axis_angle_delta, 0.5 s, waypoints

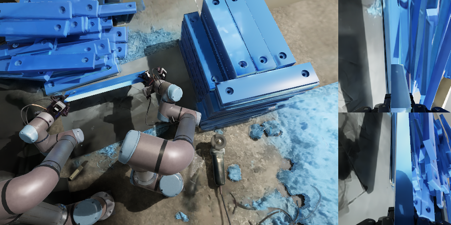R 618 -221 171, 71 45 -55, 61 0 79, 27. L 620 215 175, 70 -45 -55, 62 0 79, 26. Camera 58 -217 1265, 27 -8 -96, -30 -95 0

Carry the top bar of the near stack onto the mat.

right position: 1.3 2.9 -6.5; rotation: 0.18 -0.09 0.98 0.4; gripper: 0.0
left position: 1.0 2.7 -6.6; rotation: 0.50 0.08 0.86 1.5; gripper: 0.0
